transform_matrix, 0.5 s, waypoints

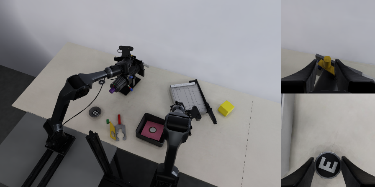R 338 -327 40, 21 -31 -93, -82 -57 0, 45. L 579 118 210, 86 17 -49, 19 -98 -1, 29. Camera -275 -278 1154, 54 21 -82, 36 -93 0
right matrix: 0.531 -0.820 0.214 0.338 -0.761 -0.573 -0.305 -0.327 0.373 -0.001 -0.928 0.040; gripper: 0.045
left matrix: 0.480 0.186 0.857 0.579 0.081 -0.982 0.168 0.118 0.873 -0.012 -0.487 0.210; gripper: 0.029

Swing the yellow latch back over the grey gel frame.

right gripper: 0.000
left matrix: 0.488 0.180 0.854 0.609 0.086 -0.984 0.158 0.104 0.868 -0.003 -0.496 0.196; gripper: 0.028
